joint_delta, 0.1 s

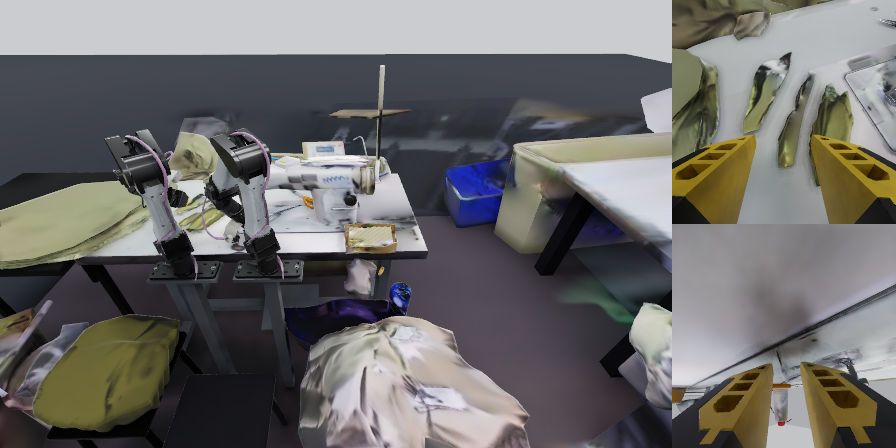R joints 43 86 33 -31 32 -101, 223 -46 19, 43 -33 -84, 62 78 1, 27. L joints 40 77 40 -27 37 51, 280 235 96, 65 -24 -72, -33 -94 1, 55. Camera -680 -323 712, 79 -2 -61, -2 -100 0

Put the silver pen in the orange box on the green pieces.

R492510499505489490499 L506516518517492476501
